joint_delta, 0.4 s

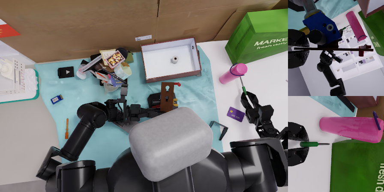R joints 3 -89 84 -97 -58 -53 -32, 257 -495 54, 83 -4 -55, 7 -98 19, 13. L joints 1 35 -31 -108 65 50 -45, 200 -62 155, -15 -99 -1, -43 5 90, 5. Camera 139 44 1116, 16 -2 -99, -12 -99 0

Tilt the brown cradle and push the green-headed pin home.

R546373556378786592215487 L499499501501503503501495
